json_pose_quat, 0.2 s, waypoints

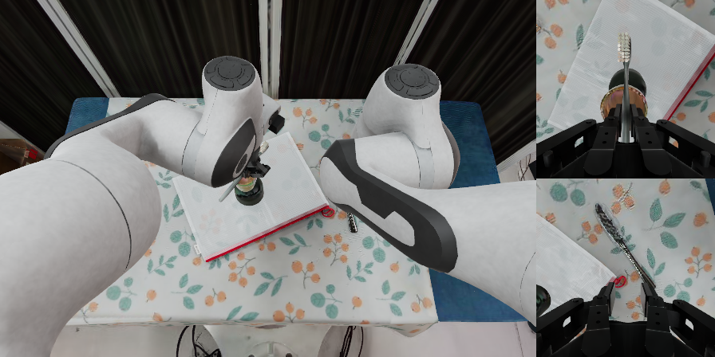R 495 -151 167, 0 -1 -100, -44 -90 1, 30. L 512 90 158, 0 1 -100, -59 -81 -1, 9. Camera 200 31 873, 38 1 -93, 2 -100 0
{"right": {"position": [0.495, -0.151, 0.167], "rotation": [0.003, 0.974, -0.229, -0.002], "gripper": 0.030}, "left": {"position": [0.512, 0.090, 0.158], "rotation": [0.003, -0.951, 0.310, 0.000], "gripper": 0.009}}

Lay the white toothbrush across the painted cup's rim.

{"left": {"position": [0.514, 0.092, 0.149], "rotation": [0.002, -0.951, 0.309, 0.001], "gripper": 0.000}}
